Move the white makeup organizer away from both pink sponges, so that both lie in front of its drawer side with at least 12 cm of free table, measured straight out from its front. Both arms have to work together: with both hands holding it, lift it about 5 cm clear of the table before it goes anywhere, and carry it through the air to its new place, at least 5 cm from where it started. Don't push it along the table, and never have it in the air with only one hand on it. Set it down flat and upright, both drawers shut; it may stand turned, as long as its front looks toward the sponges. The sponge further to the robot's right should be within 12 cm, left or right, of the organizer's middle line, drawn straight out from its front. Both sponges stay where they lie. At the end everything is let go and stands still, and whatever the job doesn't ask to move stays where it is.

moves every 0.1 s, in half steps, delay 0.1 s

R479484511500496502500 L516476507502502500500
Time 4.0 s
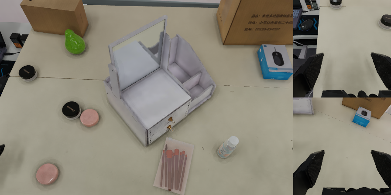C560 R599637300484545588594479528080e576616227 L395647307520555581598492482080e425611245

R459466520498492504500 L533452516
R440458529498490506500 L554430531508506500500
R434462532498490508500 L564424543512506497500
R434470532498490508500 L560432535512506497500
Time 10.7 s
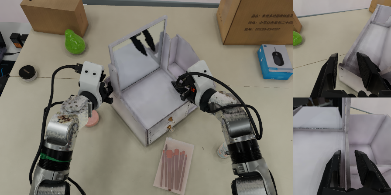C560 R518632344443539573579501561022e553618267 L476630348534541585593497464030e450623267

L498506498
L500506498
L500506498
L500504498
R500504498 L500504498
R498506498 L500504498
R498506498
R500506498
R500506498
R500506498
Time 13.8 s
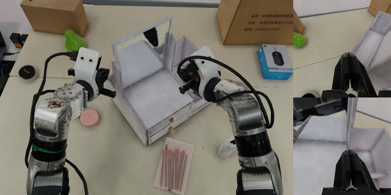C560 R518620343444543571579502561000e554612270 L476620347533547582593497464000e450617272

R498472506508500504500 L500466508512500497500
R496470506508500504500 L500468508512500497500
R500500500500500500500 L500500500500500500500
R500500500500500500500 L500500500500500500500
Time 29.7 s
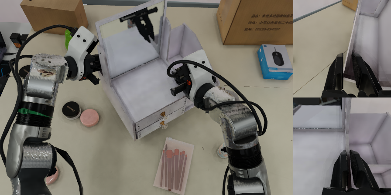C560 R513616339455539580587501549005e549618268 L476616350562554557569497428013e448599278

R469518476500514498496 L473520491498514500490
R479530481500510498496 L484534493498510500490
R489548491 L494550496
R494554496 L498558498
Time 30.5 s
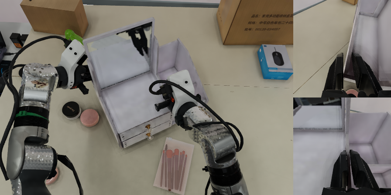C560 R508626335460539583590502543005e544626263 L472626349566554553564497423012e448601278

R498526498 L502528498
R498528498 L500530498
R498528498 L502530498
R498524498 L500526498
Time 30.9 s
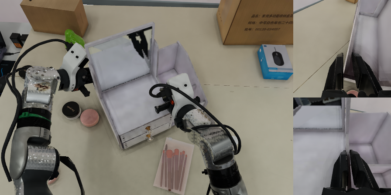C560 R508630335460539583590502543005e544628261 L472629349566553553564498423012e449602278

R498522498 L500524496
R498524498 L500526496
R498522498 L502524496
R498518496 L502522496
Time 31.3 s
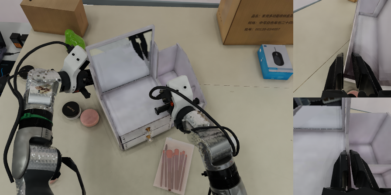C560 R508631335459538583590502543005e544628260 L472630349566553554564499423012e449603278

R496516494 L502520496494498498490
R498516494 L502518494494498498490
R498516494 L502518494494498498490
R498516494 L502518494494498498490
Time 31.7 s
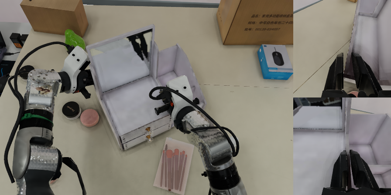C560 R508631335459538583590502543005e544628260 L472631349566553554564499423012e449603278

R496514496 L502514496494500498490
R498514496 L502512496
R498512496 L502512496
R498510496 L502510496
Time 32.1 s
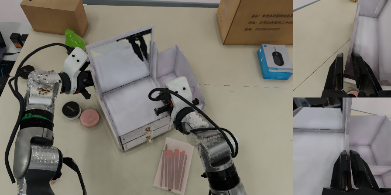C560 R508632335460538583590501543005e544629260 L472631349566553554564498423013e449603278

R500510496 L502508496
R500512496496500498526 L502508496496500500515
R498510496496500498526 L502508496496500500515
R500510498496498498518 L502508496498502502511
R504508498 L504506492
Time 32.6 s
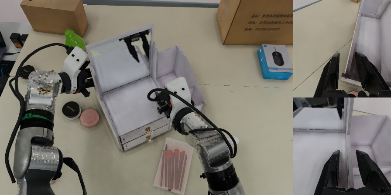C560 R508632335460537584590501543029e544629260 L471632350565552555566498425026e449603278

R504508498 L504506492
R504508500 L502506494
R504508500 L498506498
R508498494 L479482491
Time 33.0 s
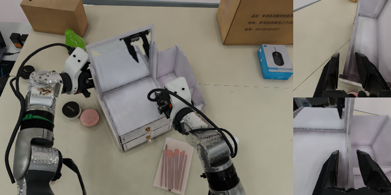C560 R507632335459538583590501544029e544629260 L472632349566552554564498424026e449604278

R511488487 L463458484
R511484487 L469456486
R511474485 L467450482506490498500
R511462483 L456452472508476496500
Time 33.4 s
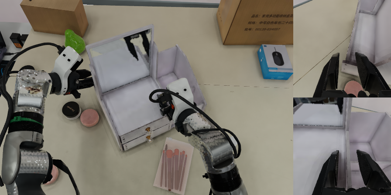C560 R510632333460542582590500544029e545628260 L465629346564556553566496425026e443604274

R509458485506502504500 L461450474510476497500
R515456489504500502500 L478444471514474495500
R521452489 L474448465516466495500
R532456498502500502500 L474450455516458497500
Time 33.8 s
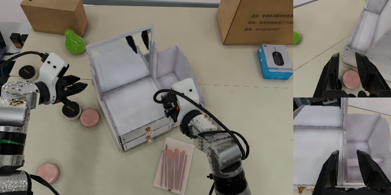C560 R513627330462543582590500543029e547627260 L457627339552556564579496439026e435609265

R537464510502500502500 L482442455518456497500
R541476522500500502500 L487446453518456497500
R541484526 L491456450516456499500
R540488530500498502505 L497464452514454501500
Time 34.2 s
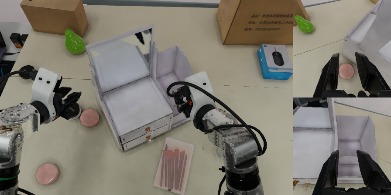C560 R521625332462546580591500542029e551624262 L456622330535551578592497461026e434617258

R538488534502498502505 L499474452512452503500
R536490536502500502506 L506486456510450503505
R536494536502500502500 L518490459510454503505
R536494538502500500505 L534496470510458499505
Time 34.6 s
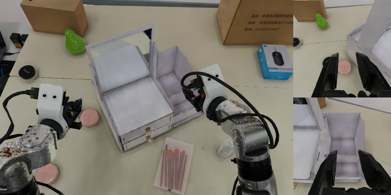C560 R527626336462549578590502543037e555620264 L457620323509547588599501490030e443626258

R538496540 L539500480508458500500e528522494
R534500542502500498505 L542504492508456498500e538518502
R532500542 L538506498506456498500
R522494533 L522502503506466500500
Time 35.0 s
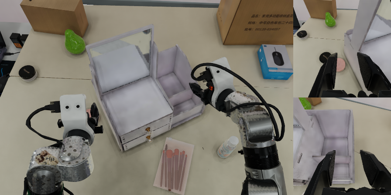C560 R533629342462552577590503543043e557616266 L465622321488544589599499514032e452631258

R514496527506500500500 L514498505506470502500
R508492528 L510498505504472502500
R506492530506500500500 L508502506502472504500
R501490526 L498502506502474508500
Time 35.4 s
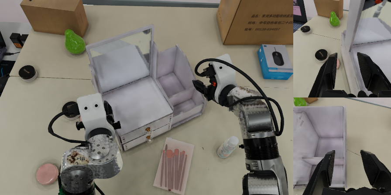C560 R536632346463553576591503542043e556614268 L468622322474542587596499529032e465634259

R495488518506500498500 L508502508504480504500
R489486513506500498500 L510500507504482500500e540500496
R483482511508498500500 L512500507504484500500e546500495
R485482511508500500500 L508498506504482500500
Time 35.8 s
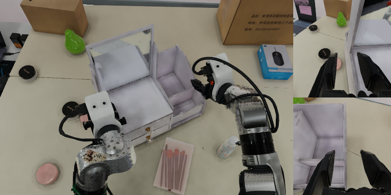C560 R534633347463554576591503542043e555613269 L470623323466541585593499538032e469634259

R489480511508500500500 L500496504504486504500
R493478510508500500500 L506496502504494500500
R497476510508498500500 L504496502
R497474510508498500500 L504496500
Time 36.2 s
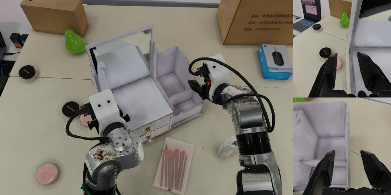C560 R533634347463555575591503542043e554613269 L470623323459540582590500544032e473634259

R499476510508500500500 L504496500
R499476510510500499500 L502494500
R500480508508500502500 L502496500
R498482506506500502500 L502496500
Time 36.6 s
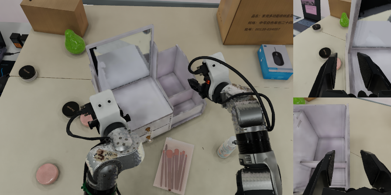C560 R533632348463553576591502542043e554613270 L470623323460539583590499544032e473634259

R500490502
R500496500
hold
hold
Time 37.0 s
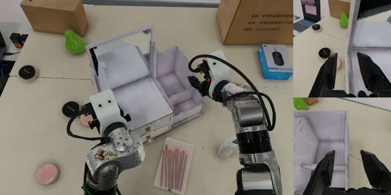C560 R532631348463552577590501543043e554613270 L470623323460539583590499544032e473634258

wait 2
R498516508500498500500 L500512508
R495530516 L501522514500498500500
R495528516 L503524514
R493526512 L499524510e502504492
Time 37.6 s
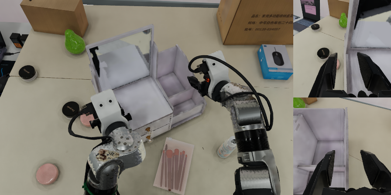C560 R532634350463552577591502542043e553612270 L471624325460539583589498545032e473634258

R495524510 L496524508e505506490
R493526510500496498500 L492524506
R494522508 L494520506
R496514506 L496516504
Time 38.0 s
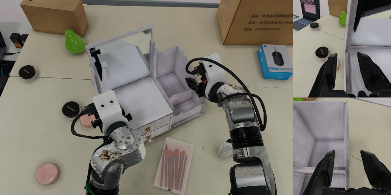C560 R532638352462552577590502543043e550612272 L470628326459539583589498545032e473635257

R494512504500498498479 L496514504498498502490
R492512504500498498479 L496514504498498502490
R492516504500498500488 L496518504498498502494
R494516506 L496518504
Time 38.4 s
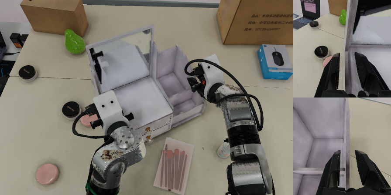C560 R532640352463552577590502543023e549611272 L470629327459539582589498546023e472635256

R494512504 L496514502
R496506502 L496510500
R496502500 L496506500
R494500500 L496506500
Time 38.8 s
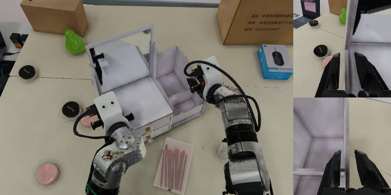C560 R532642353463552577590502543022e548610273 L470631327458539582589498546023e472635256

R492498500 L496506500
R494500500 L496506500
R496500500 L498506500
L498506498
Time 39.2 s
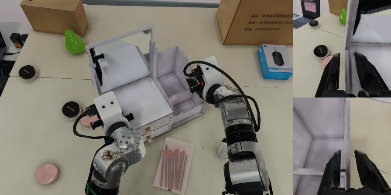C560 R531642353462552577590502543022e548610273 L470631327458539582589498546023e472635256

L498506498
L498504498
L498504498
R498500500500500500492 L498506498490500497492
R498500500500500500492e500502500 L498506498490502497492e504496506
R498500500500500500495 L496506498486500493495
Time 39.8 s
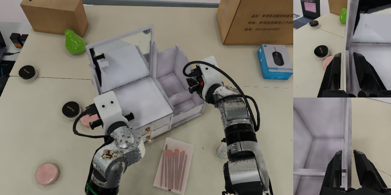C560 R531642353462552577590502544015e548610273 L470631327459541581589499546016e472635256

L498504496490500497500
L498504496494498496500
L500504496
L500504498
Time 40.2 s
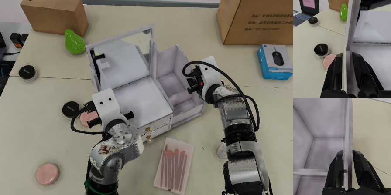C560 R531642353462552576590502544014e548610273 L470631327459544580589499546015e473634257

L500504498
L500504498
L500504498
hold
L500502498502500502500
L500502498506500506500
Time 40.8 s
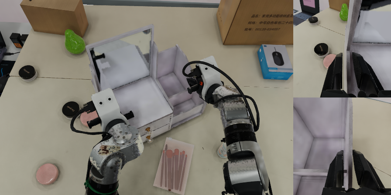C560 R531642353462552577590502544014e548610273 L469631327459544580589498546015e473634257

R500500500500500500486 L500502498506502506486
R500500500500500500486 L502502498502502504486
hold
hold
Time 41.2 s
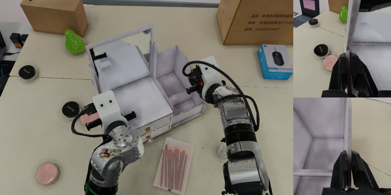C560 R531642353463552577590501543005e548610273 L470631327459542581589499545005e472635256

L500504500
R500496498 L500498500
R500492498 L498494500
R500488498 L500490500
R500486500 L498486500
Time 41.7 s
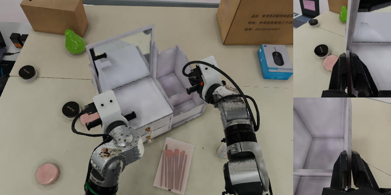C560 R531642353463553576590501543005e548611273 L470631327459542581589500545005e472635257

R498488502 L498486500
R498488502 L498488500
R498488502 L498488500
R496488504 L498488502
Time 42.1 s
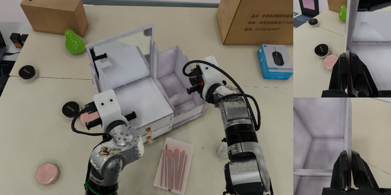C560 R531642352463554576590501543005e548611273 L470631327460543581590501544005e473634257

R498488504 L498488502
R498490504 L498488502
R498490504 L498490502
R498490504 L498490502
R498490504 L498490502
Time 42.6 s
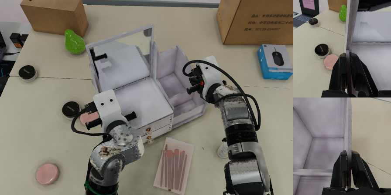C560 R531642352463554576590501543005e548611273 L470631327459543580589501545005e473634257

R498490502 L500492502
R496478500504502500496 L498478504
R496462500 L494464506504502498496
R494448496502504500496 L490448507502504498496
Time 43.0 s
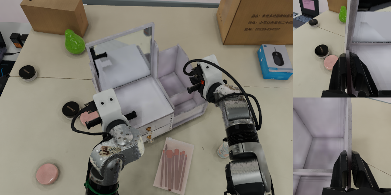C560 R532640353464553577590500543005e549611273 L470629327460543581590500544005e473634258

R492444494500506502496 L488442507500506498496
R494442492500506500496 L490442507500506498496
R496448492500506500496 L490450507500506500496
R496468494 L494470504
